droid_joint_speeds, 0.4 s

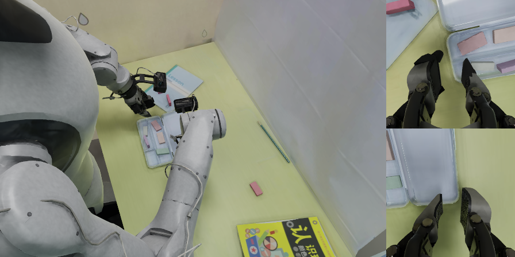R joints -54 -73 36 -94 -58 -26 74, 355 38 62, 10 40 -91, 98 -18 3, 23. L joints 97 -36 -56 -129 54 33 -55, 253 218 55, 38 -10 -92, -28 -96 -1, 22. Camera 149 -425 859, 23 53 -82, 92 -39 0

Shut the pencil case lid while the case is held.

[0.17, 0.01, -0.16, 0.12, 0.10, -0.04, -0.09, 0.82, 0.12, -0.06, -0.02, -0.05, 0.05, 0.25, 0.03, 0.81]
